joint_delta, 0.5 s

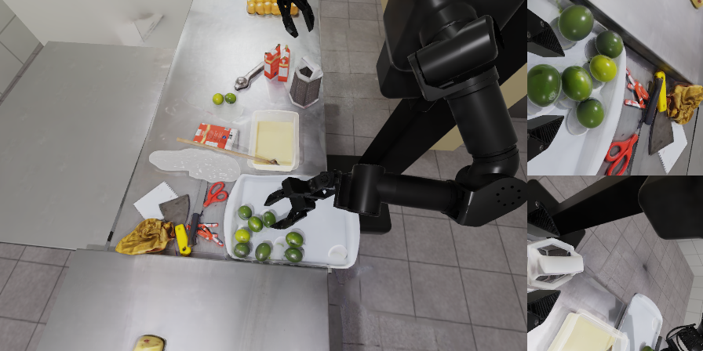R joints -35 -66 33 -113 -32 4 97, 286 -178 276, -46 62 -64, 81 59 -1, 62. L joints 40 43 27 -125 70 36 33, 368 469 73, 67 22 -71, 32 -95 0, 69. Camera 366 705 857, 4 -44 -90, -100 -7 -1

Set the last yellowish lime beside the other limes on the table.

R500500500500500500500499 L417503455550562462585501
